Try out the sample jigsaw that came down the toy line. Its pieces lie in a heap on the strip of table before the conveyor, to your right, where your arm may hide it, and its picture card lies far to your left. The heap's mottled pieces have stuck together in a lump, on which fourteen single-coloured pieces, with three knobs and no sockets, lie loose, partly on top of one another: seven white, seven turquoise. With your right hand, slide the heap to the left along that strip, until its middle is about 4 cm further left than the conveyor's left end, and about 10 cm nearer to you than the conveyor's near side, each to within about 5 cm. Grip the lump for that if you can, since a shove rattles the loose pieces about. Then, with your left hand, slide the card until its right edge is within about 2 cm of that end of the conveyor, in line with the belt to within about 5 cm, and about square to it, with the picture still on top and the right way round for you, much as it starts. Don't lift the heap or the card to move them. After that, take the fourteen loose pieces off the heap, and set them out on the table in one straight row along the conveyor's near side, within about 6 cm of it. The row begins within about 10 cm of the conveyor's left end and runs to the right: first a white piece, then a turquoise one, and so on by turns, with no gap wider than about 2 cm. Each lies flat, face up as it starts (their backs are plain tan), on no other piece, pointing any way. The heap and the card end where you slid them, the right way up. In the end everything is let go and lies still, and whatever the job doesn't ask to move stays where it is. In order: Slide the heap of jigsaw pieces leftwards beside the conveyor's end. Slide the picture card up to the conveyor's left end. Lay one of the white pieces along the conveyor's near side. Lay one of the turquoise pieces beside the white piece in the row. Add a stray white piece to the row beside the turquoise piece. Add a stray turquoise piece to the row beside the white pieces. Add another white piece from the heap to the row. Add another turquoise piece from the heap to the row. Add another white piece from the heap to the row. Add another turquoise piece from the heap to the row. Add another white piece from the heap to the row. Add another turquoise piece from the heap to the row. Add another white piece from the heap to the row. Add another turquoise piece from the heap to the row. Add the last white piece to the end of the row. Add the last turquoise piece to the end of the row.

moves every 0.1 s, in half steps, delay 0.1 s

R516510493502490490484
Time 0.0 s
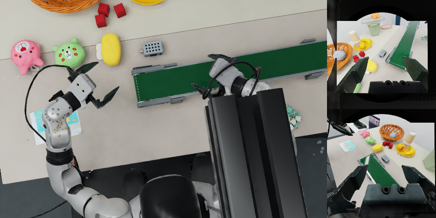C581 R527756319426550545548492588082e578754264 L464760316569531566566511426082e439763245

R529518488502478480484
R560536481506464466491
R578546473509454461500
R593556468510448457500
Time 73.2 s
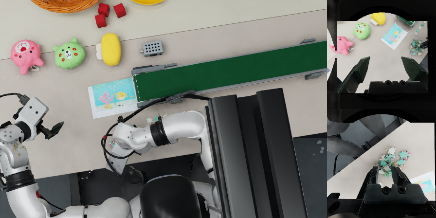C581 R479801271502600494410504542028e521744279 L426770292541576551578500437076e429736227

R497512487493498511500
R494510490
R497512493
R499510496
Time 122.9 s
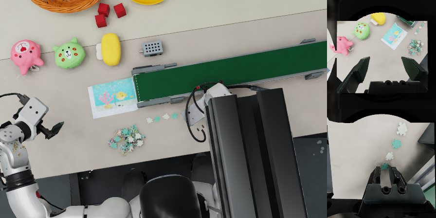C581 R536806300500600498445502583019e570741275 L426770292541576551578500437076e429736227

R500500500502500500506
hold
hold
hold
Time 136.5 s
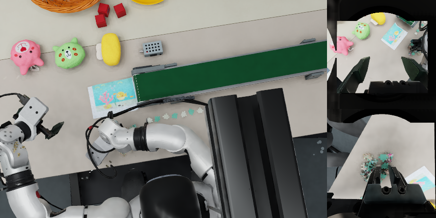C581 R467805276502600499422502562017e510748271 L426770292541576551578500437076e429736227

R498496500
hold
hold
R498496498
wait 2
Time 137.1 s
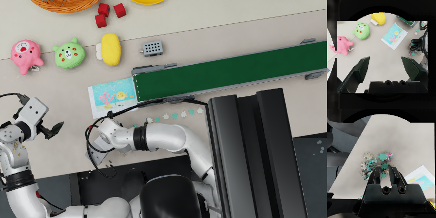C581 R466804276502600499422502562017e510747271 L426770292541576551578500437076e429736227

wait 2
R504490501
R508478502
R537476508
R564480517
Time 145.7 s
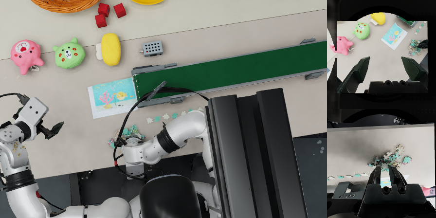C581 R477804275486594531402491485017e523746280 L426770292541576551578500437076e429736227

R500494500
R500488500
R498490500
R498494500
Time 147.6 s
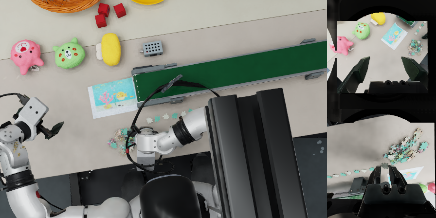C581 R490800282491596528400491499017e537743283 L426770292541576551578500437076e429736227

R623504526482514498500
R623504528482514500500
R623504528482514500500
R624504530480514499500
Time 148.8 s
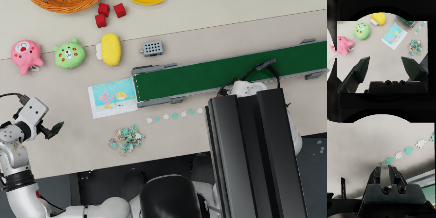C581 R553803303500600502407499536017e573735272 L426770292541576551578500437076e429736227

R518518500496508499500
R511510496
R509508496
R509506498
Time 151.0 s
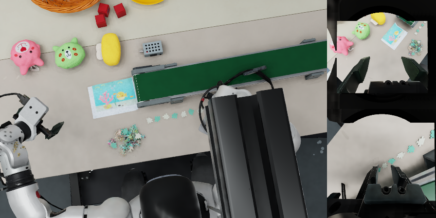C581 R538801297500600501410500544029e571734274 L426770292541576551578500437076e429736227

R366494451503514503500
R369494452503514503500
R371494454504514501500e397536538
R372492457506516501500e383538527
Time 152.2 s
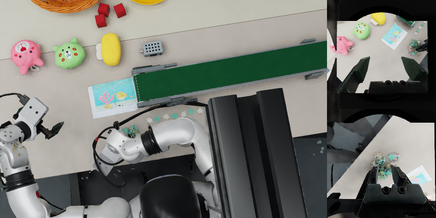C581 R469801271498600506418494557029e514746275 L426770292541576551578500437076e429736227

R475502501502506502500
R487498501
R493496503
R494496501
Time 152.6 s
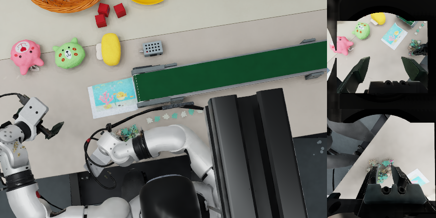C581 R465802270498600507420494560029e510747271 L426770292541576551578500437076e429736227

R494496501
R496496499
R498496500
hold
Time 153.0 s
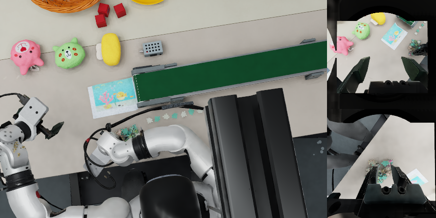C581 R464801270497600507420494560029e510747271 L426770292541576551578500437076e429736227

hold
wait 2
R499512504
R499526506
R499528506
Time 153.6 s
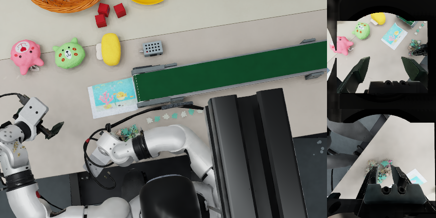C581 R464802270497600507420493560029e510747271 L426770292541576551578500437076e429736227

R502520502
R502512500
R502508498
R500504498
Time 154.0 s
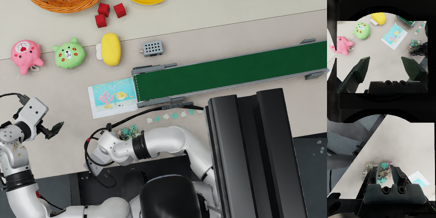C581 R464805271497600507420493560029e510749270 L426770292541576551578500437076e429736227

R500504498
R500504498
hold
hold
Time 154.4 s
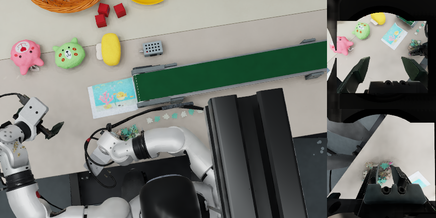C581 R464805271497600507420493560029e509749270 L426770292541576551578500437076e429736227

hold
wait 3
R500500500500500498495
R502500500500500498495
R502500500500500500494
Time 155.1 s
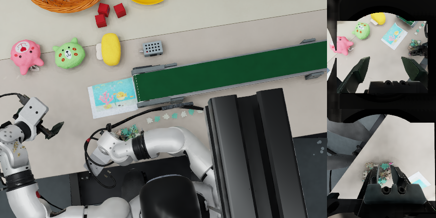C581 R464805271497600507420493560026e509749270 L426770292541576551578500437076e429736227

R502498502502500500494
R502498502502502500494
R500500500500500500494
R498500500500500500495
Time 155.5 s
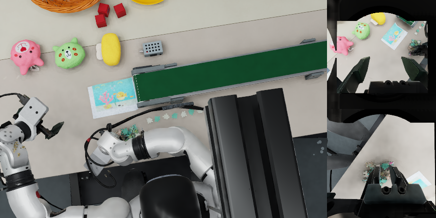C581 R464805271497600507420493560020e509749270 L426770292541576551578500437076e429736227

R500500500500500500495
R500494500500500500507
R500488500
R500490502
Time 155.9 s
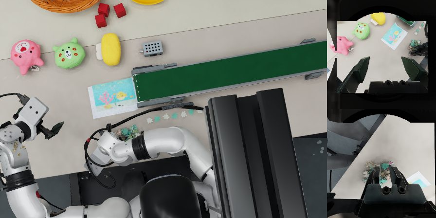C581 R464805271497600508420493560020e509749270 L426770292541576551578500437076e429736227

R498496500
hold
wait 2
R502488498
R506476499
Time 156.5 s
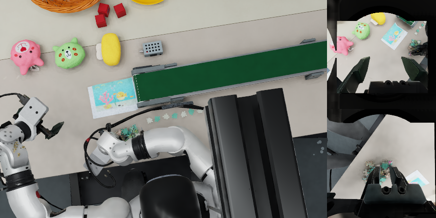C581 R464804271497600508420493560020e510748271 L426770292541576551578500437076e429736227

R539476509
R568482517496500499500
R605492526494498499500
R623498526492496498500
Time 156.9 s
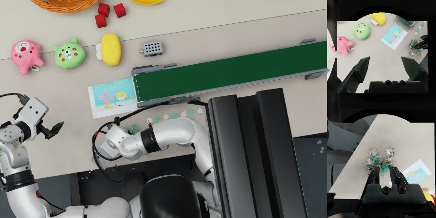C581 R472800276497600508421493561020e518746276 L426770292541576551578500437076e429736227

R637500529494494499500
R635500527494492499500
R634500524494490501500
R631500528494490501500
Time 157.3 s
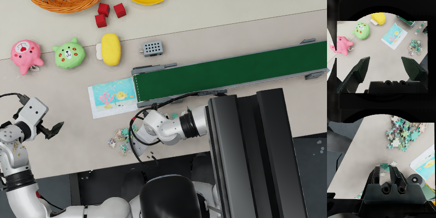C581 R498800285500600505423496563020e542743283 L426770292541576551578500437076e429736227

R630500532496490501500
R628502533496490501500
R631502536496490501500
R630502540496490501500
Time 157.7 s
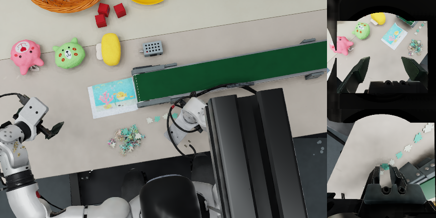C581 R524800292500600503422498563020e565738278 L426770292541576551578500437076e429736227

R634502543496492501500
R636502543494494501500
R622512540494496501500
R609520535
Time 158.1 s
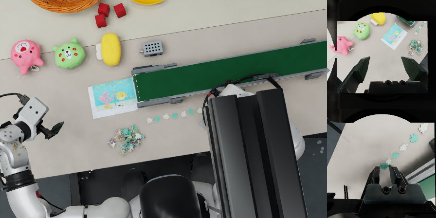C581 R547800300500600501420499560020e575735270 L426770292541576551578500437076e429736227

R579526524
R552528514
R529522507
R518516502
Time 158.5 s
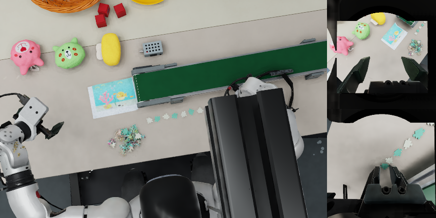C581 R559804305500600500419500559020e575738270 L426770292541576551578500437076e429736227

R510508500
R507506497
R507504497
R507504497
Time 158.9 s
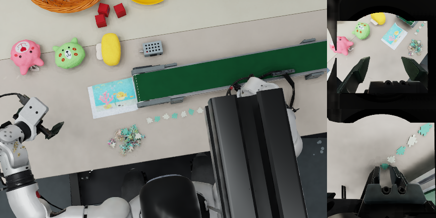C581 R560806305500600500419500559020e575738270 L426770292541576551578500437076e429736227

R507504497
R505502497
R504502499498502500514
R502500498498502500508
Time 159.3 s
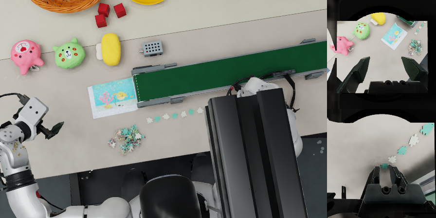C581 R561806305500600500420500559023e575739270 L426770292541576551578500437076e429736227

hold
hold
hold
hold
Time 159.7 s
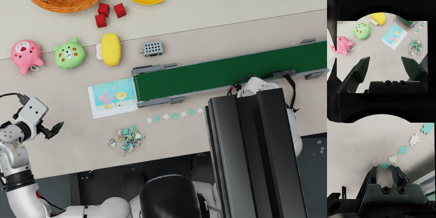C581 R561806305500600500420500560029e575739270 L426770292541576551578500437076e429736227

hold
R498488500
R494478499
R463468490
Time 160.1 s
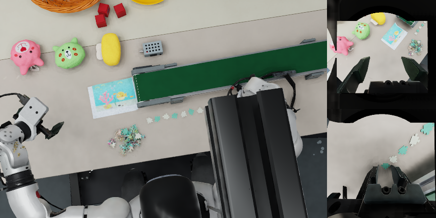C581 R561805305500600499420501560029e575738270 L426770292541576551578500437076e429736227

R434464483499500504500
R398476471499500506500
R377488462496500507500
R364496457497500505500
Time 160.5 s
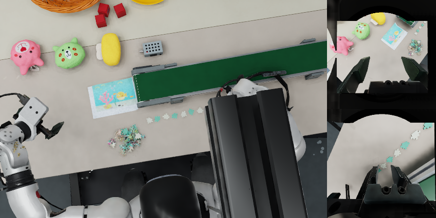C581 R550800301499600498420500561029e575735270 L426770292541576551578500437076e429736227

R360496456499502506500
R364496457
R368496458501504504500
R370496460499504504500e420536543
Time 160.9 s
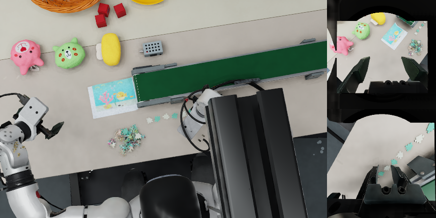C581 R525801293496600496420499560029e567738277 L426770292541576551578500437076e429736227

R369494462501504506500e407538538
R368492466501504506500
R370492468503506505500
R383492473501506506500
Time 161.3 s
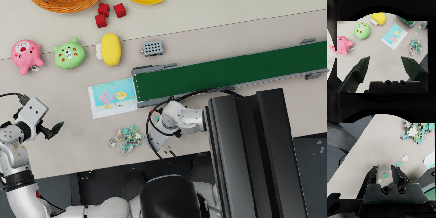C581 R501801284494600493419499559029e550744283 L426770292541576551578500437076e429736227

R398494479501508506500
R427498489503506507500
R446502496503504505500
R470500504503504505500
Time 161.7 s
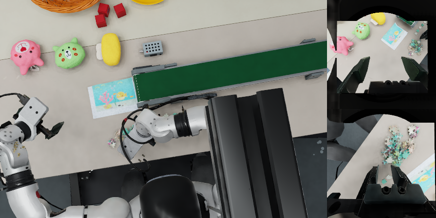C581 R486801278492599492421499561029e535747283 L426770292541576551578500437076e429736227

R481496504
R489494504
R489492502
R489492502
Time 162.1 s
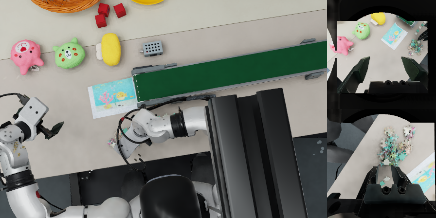C581 R484802279492599492422498563029e533748283 L426770292541576551578500437076e429736227

R489492502
R492494500
R494496501
R496498501
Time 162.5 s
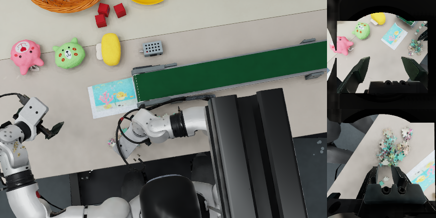C581 R483801279491599493422497563029e533748283 L426770292541576551578500437076e429736227

hold
hold
hold
R498510500
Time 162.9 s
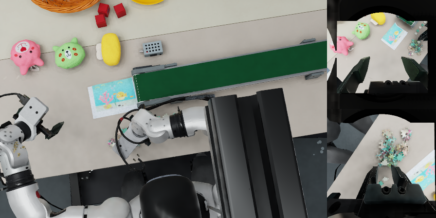C581 R483801279490599493422497562029e532748283 L426770292541576551578500437076e429736227

R497520497502498500500
R498522498
R502520500
R504512501
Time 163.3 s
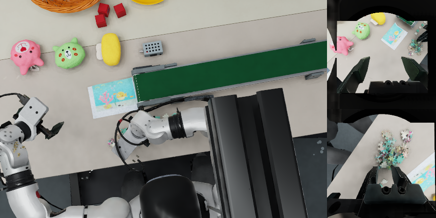C581 R482803279489599494421495561029e532749282 L426770292541576551578500437076e429736227

R504508499
R504506499
R504506499
R504504499
R504504499
R504504499
R502502498
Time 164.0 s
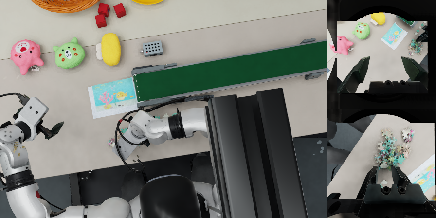C581 R482804279490599494421495561029e532749282 L426770292541576551578500437076e429736227

hold
R502500500500500500495
R502500500498500500495
R500500500500500500494
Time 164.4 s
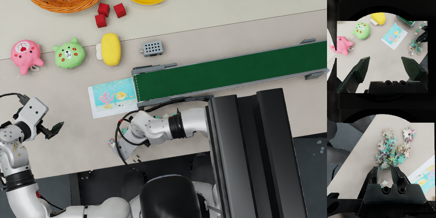C581 R482804279490599494421496562025e532750282 L426770292541576551578500437076e429736227

R500500498498500500494
R500500500500500500494
R500500498500500500494
R500500500500500500495
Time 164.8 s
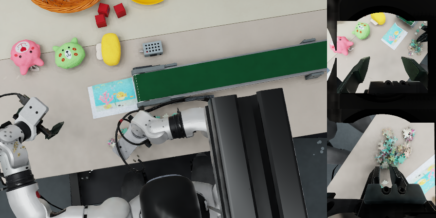C581 R482804279490599494421496561020e532750282 L426770292541576551578500437076e429736227

R500500498500500500495
R500496498498500500507
R500490500
R498490500
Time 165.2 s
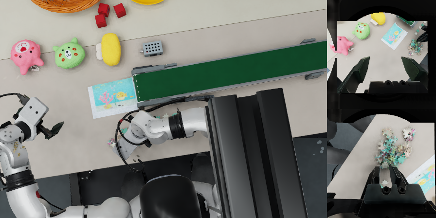C581 R482804279490599494421496562020e532750282 L426770292541576551578500437076e429736227

R498492502
R498496500
R498496500
R498496500
R498496500
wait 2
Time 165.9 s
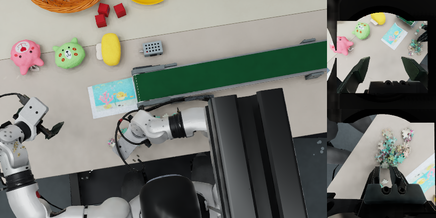C581 R482804279490599493421496562020e532749282 L426770292541576551578500437076e429736227

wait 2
R503488503
R507478504
R538480513502500498500
R565488519
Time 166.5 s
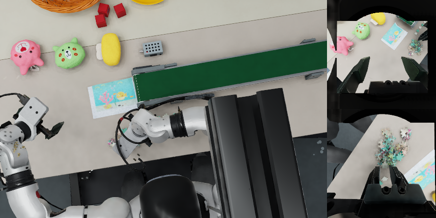C581 R484801280490599494421496562020e534747283 L426770292541576551578500437076e429736227

R602496527501498496500
R623502528499494496500
R637502531501492494500
R635502531501490496500
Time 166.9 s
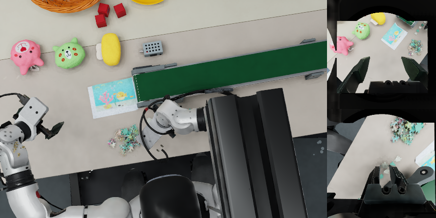C581 R503799287492600496424497564020e551744283 L426770292541576551578500437076e429736227

R634504533501490496500
R636506535501492496500
R637506537501492496500
R641506540501494496500
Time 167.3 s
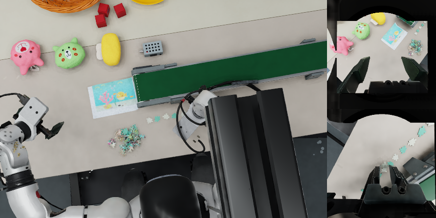C581 R528799294495600497422498563020e569739275 L426770292541576551578500437076e429736227

R640506542499494496500
R644506543499496494500
R633514538501498494500
R620524531501500494500
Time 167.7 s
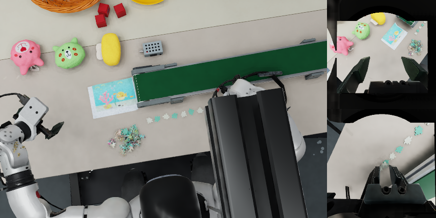C581 R552800302497600499421499561020e576737269 L426770292541576551578500437076e429736227

R586530520499500494500
R561532510
R539526501
R528520496
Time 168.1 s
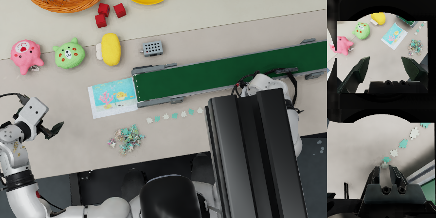C581 R564804307499600500420499560020e575740270 L426770292541576551578500437076e429736227

R518512494
R514510493
R514508493
R512508492
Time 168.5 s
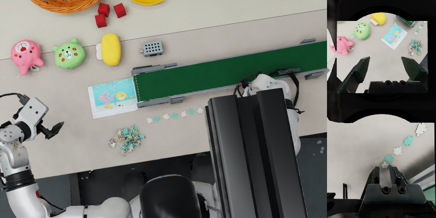C581 R566805307499600500420499560020e574741271 L426770292541576551578500437076e429736227

R512508492
R512508492
R509504496498502498514
R505502497500500498508
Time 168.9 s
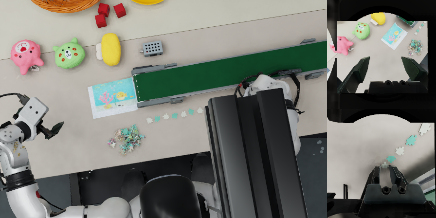C581 R567806306500600499421500561023e574741271 L426770292541576551578500437076e429736227

hold
hold
hold
hold
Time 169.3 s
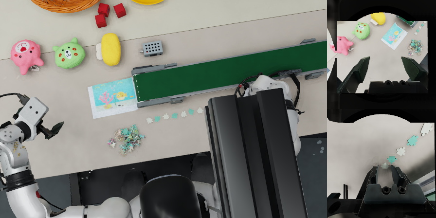C581 R567806306500600499420501561029e575741271 L426770292541576551578500437076e429736227

hold
hold
hold
R498488500
R494478499500498500500
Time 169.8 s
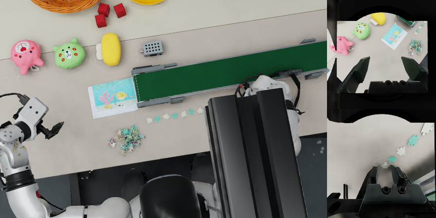C581 R567806306500600500421501561029e575740270 L426770292541576551578500437076e429736227

R461468491500492502500
R429464486499486504500
R388476477499484506500
R365488469499484506500
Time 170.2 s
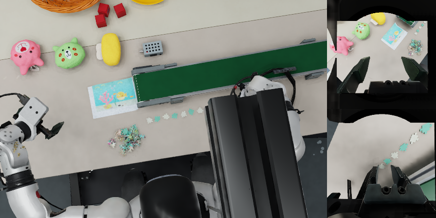C581 R561801304501600499418501557029e576738270 L426770292541576551578500437076e429736227

R352496464497484503500
R348496463497482503500
R352494464499484504500
R358494466499486504500
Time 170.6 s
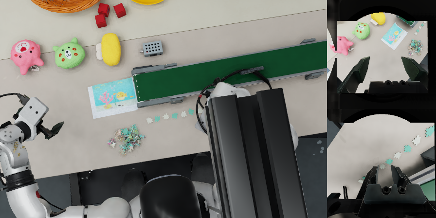C581 R536801298500600498412501547029e570738274 L426770292541576551578500437076e429736227

R358494466500486502500
R358494466500486502500
R360492466502486502500
R363492469499488504500
